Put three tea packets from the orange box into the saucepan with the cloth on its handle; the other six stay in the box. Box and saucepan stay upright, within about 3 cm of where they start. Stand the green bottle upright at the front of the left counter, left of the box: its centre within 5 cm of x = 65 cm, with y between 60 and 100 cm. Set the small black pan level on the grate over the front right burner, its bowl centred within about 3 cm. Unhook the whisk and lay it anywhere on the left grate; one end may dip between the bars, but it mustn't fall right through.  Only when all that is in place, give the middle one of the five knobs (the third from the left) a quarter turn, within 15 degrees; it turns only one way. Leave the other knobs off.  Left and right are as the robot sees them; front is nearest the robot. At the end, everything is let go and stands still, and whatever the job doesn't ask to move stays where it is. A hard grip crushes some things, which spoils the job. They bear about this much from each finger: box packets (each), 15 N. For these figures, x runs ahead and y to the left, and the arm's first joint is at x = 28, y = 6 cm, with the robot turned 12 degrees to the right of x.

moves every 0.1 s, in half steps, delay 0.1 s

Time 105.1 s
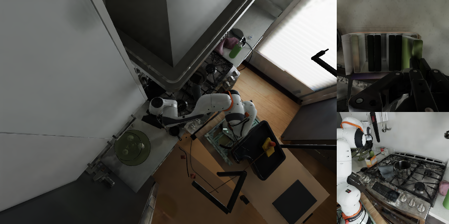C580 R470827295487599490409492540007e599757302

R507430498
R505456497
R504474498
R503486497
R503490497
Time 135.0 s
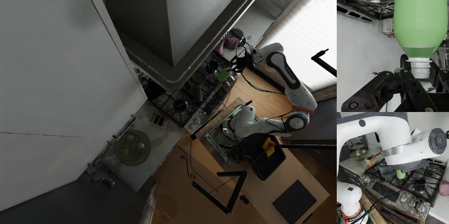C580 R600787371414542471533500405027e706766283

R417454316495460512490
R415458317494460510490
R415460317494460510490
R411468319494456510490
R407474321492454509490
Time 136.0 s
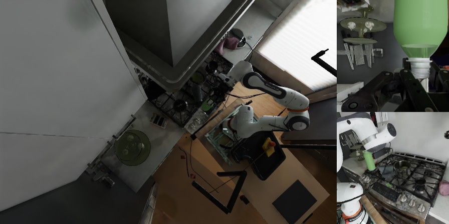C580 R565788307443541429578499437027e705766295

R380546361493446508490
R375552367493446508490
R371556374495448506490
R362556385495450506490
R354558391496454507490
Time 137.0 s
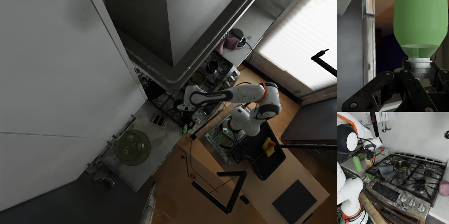C580 R524816259490535407599496488027e641744304

R338540388506480511490
R346524379506484511490
R355506374502488510490
R373490384499490510490
R386478400496494507490
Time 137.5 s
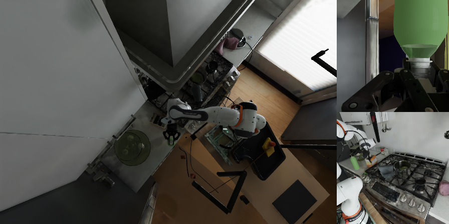C580 R500825237496539408600498495027e611749278

R410480432495496506490
R429482457493496505490
R452488476493496505490
R466490487492498503490
R476488487492498503490
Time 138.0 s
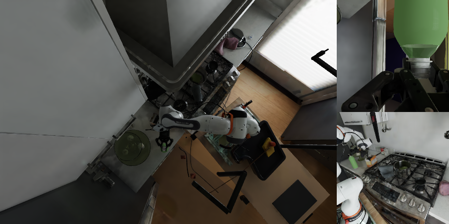C580 R490829229497541409600499496027e602755271

R481484486492498503490
R485486484490496505490
R485490484492496506490
R485496484493496505490
R485500484493496505490
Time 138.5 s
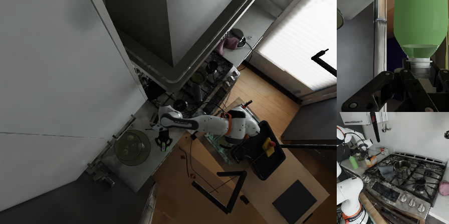C580 R490830230497540408600498496027e600756271

R486500483493496505490
R486500483495496506490
R486500483495496506490
R486500483495496506490
R486500483495496506490
R488500484495496506490
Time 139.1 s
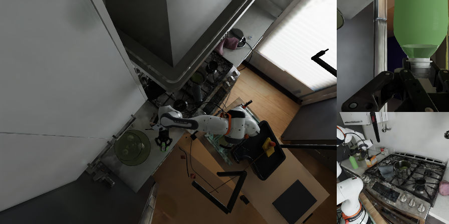C580 R489830229497539408600497496027e600757271

R488500487496496507490
R491500492498498506490
R494500498
hold
hold
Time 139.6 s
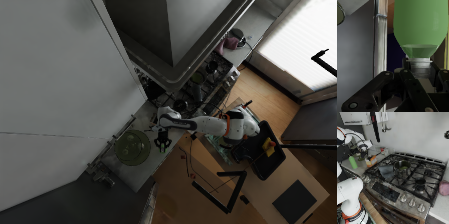C580 R488830227497537407600499497027e598758270

hold
hold
R497500503502500501524
R497500503502500501524
R499500502500500500524
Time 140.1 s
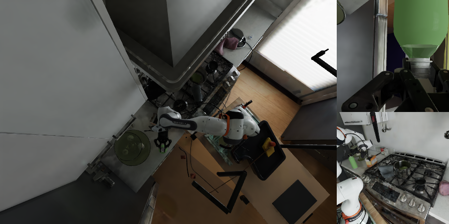C580 R488830228497537407600500497034e598758270

R499496502500500500516
R498488499500500500506
R500482497
R501484498
R504488498
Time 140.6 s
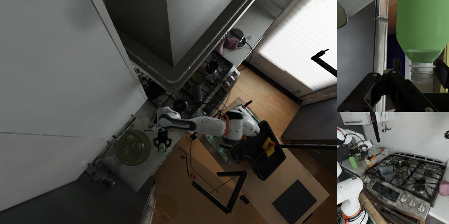C580 R487831228498538408600501498051e597759269

R506492500
R507492501
R507494501
R507494501
R508490518
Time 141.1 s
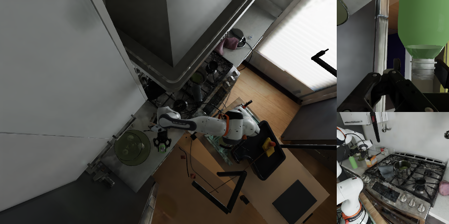C580 R487830228497538407600501498051e598758270

R508486536
R519478567504514495484
R530468590508528494484
R544466586515550492487
R560466571516564490500
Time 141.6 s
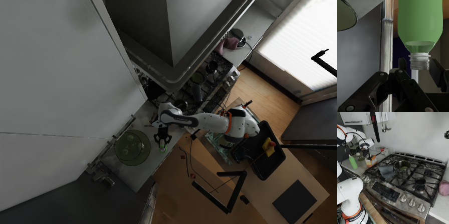C580 R487827238490541410599499489036e603755274

R580470546518572489500
R596476530515574489500
R607482532513574488500
R613484541513574488500
R623486565515570486500
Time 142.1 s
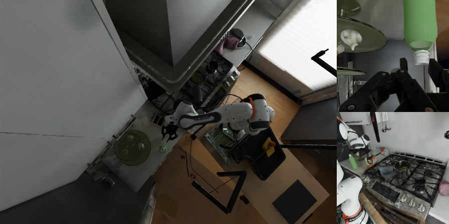C580 R495822250450557435579499439034e635742294

R629490589514568483500
R637500623511558481500
R642510645508550478500
R645516659507546477500
R650518660505542476500
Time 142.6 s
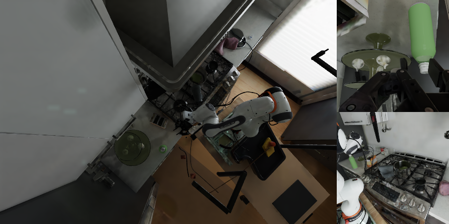C580 R516820271438569462550498414034e665744300

R653518653504540474500
R653518647504540474500
R650516644504540474500
R647516642504540474500
R644516639504540474500
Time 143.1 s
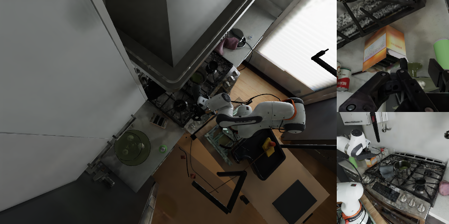C580 R540821298441578479528496404034e690753286

R643516638504540474500
R638516637504540474500
R638518637503538476500
R640524635500538476500
R641530631498540477500
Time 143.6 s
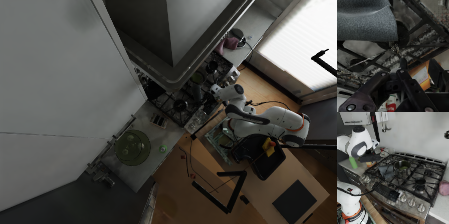C580 R565822326451587498501499400034e699763265

R643540625497540479500
R644548621497540482500
R648560610495540485500
R649570603492540488500
R651584595492540491500
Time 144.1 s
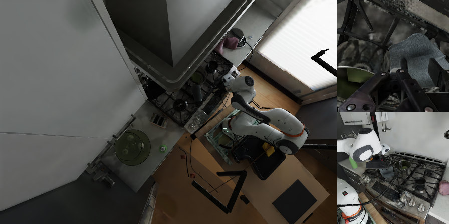C580 R592829351462592512474502404034e693765252

R649592591492540493500
R648598589494538495500
R646602588494536495500
R633596579494532495500
R620590573494528495500
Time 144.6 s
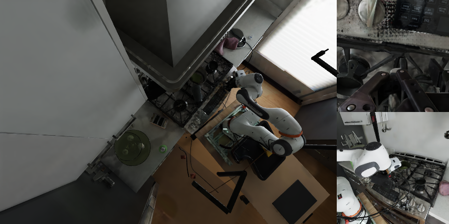C580 R623844369470593521445501416034e683761246

R589572556494518495500
R567558542495512496500
R540540527495504496500
R527526518
R518516513
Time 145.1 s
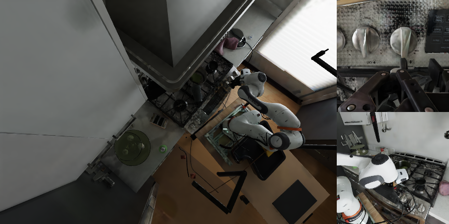C580 R633852375473594522437500423034e677755251

R516512512
R515510510
R513510509
R512510508
R508508507
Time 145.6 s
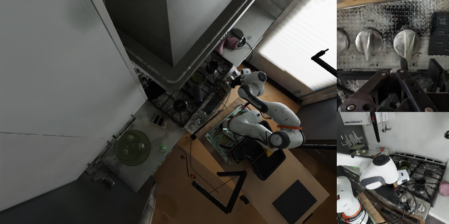C580 R635853376474594522437501422034e677754252

R502504504
hold
R494498500
R493498499
R493498499
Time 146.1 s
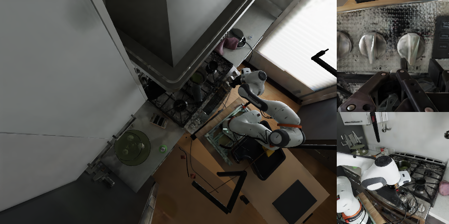C580 R636854377475594521438501422034e676753254

R494498498
R497498497
hold
hold
hold
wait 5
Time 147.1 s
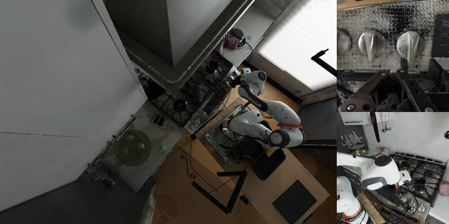C580 R636854377474594521438501422034e676753254

hold
R498502496
R498514499
R497528500
R493550505
R492570512
R494570513
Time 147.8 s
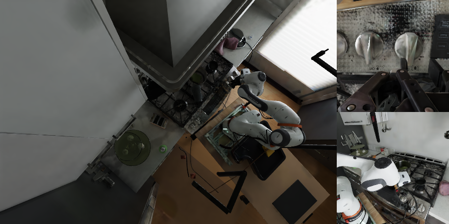C580 R634858377472594522437500422034e677752257

R495564514
R500548516
R502536515
R504530514
R502526513
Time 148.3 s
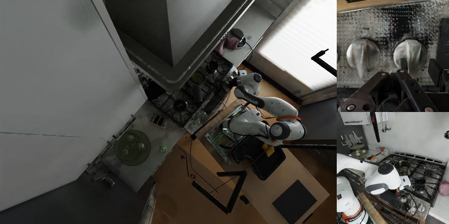C580 R633866378473594521437499422034e675748265

R504518511501498498466
R503514508501498498466
R505510507501498498468
R505508507501498498479
R500508503498496499485
